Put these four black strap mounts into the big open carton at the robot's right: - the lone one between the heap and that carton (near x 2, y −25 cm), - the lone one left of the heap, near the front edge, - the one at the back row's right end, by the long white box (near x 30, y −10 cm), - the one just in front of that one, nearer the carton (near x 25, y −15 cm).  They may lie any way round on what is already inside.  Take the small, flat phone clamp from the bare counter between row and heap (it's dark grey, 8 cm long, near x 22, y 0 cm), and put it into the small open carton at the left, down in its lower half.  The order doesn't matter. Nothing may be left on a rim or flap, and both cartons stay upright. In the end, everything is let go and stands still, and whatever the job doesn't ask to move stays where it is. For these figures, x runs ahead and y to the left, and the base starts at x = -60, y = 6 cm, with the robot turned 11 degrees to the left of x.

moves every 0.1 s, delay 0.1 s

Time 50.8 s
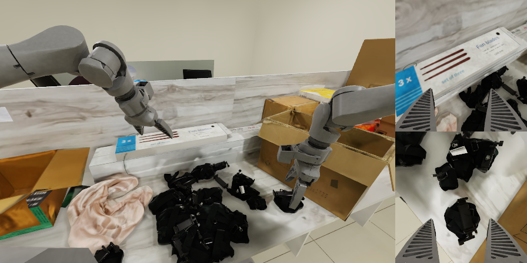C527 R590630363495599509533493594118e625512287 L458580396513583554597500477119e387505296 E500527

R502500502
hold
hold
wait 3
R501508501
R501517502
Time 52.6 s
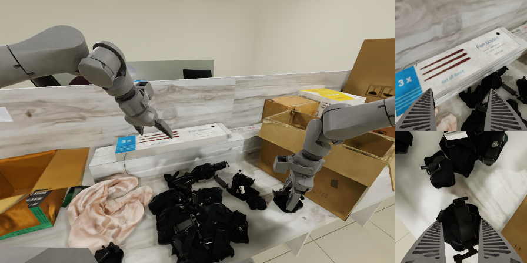C527 R591643365497599510532492594080e623517291 L458580396513583554597500477119e387505296 E500527

R500491498
R500482498
R499468497
R497460495
R494454495e506488487
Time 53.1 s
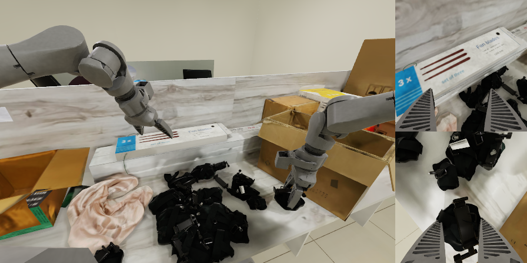C527 R589635363495600508532494595080e624514289 L458580396513583554597500477119e387505296 E500527

R493452494e505489487
R493456495
R494460497
R497475501
R500490502
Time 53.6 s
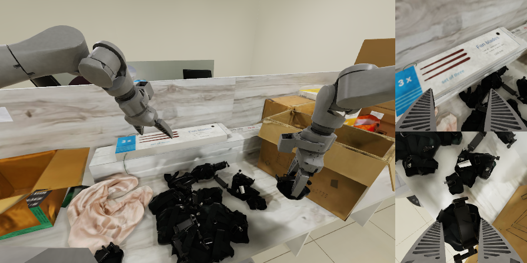C527 R585616359495600508532494595080e625508284 L458580396513583554597500477119e387505296 E500527

R501497501
hold
hold
hold
hold
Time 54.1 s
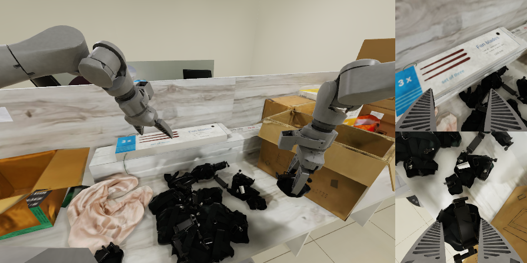C527 R585614360496600509532493595080e625507284 L458580396513583554597500477119e387505296 E500527

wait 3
R500491501501503501490 L506504500499505501460
R500482501501506503490 L511507500498509502460
R499471502501508506490 L516510500498513502460
R499463504502509508490 L520512500498516502474e510492513
R499471505502507506490 L514511499498512502482e509490510
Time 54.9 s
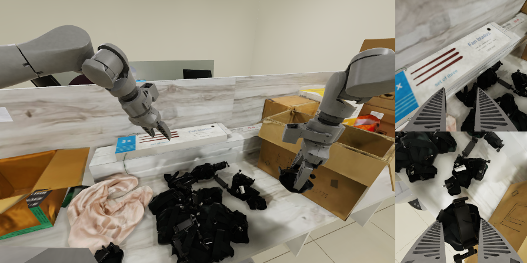C527 R586606360492599510539494592080e627507281 L463583396519585550593501463060e389505299 E500527

R499471505502508506490 L513503502499511503500
R499466504502510507490 L516506502499514503500
R499469505503508506490 L515509500498512503500
R499468504503508506490 L515512498497512503500
R498464503503510507490 L518512499498515503500
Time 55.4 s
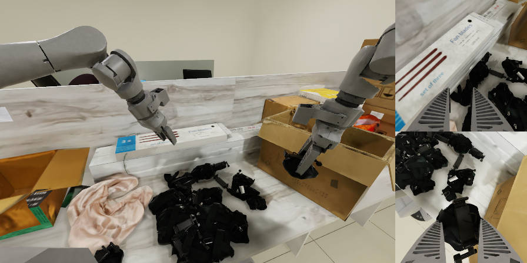C527 R587594361485598515551495586080e628507276 L470587396525587543584503446048e393503304 E500527

R499468504503508506490e501491490 L515512498498512502500
R501469505503508506490e501489489 L516514496497512503500e514491511
R504462510505510506490 L518514498498515504500e517487513
R504469508504508505490 L517501503500512502500
R507472508504509505490 L518503503500512502500
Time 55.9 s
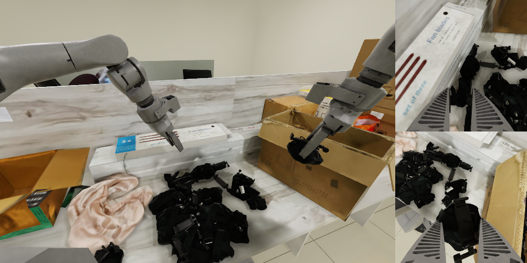C527 R588577363478595523565497576079e629504270 L478593395530590533567505426048e400501311 E500527

R509467510504510506490e500489492 L518510501499515503500
R508473510503508504490e499486493 L517508499499512503500e517486509
R514473515504508503490 L517506500499511503500e520482509
R518474517504510504490 L520501505500514503500
R516478514503509503490 L517501505501512502500
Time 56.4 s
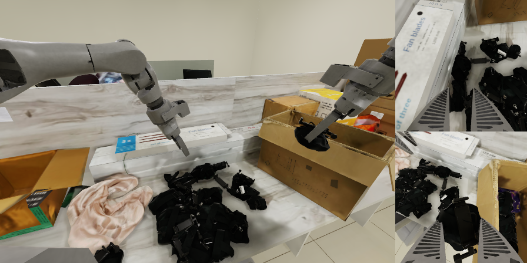C527 R593565367475592531576498565079e629501268 L486599394531592524549506413048e409497316 E500527

R519483515503508502490e498485496 L518504502500512503500
R524485518503508502490e497482497 L518508501500514504500
R523483519503507501490 L516505502500512503500
R522488518502506501490 L516505502500512504500
R526495519501507501490 L517507502500514505500
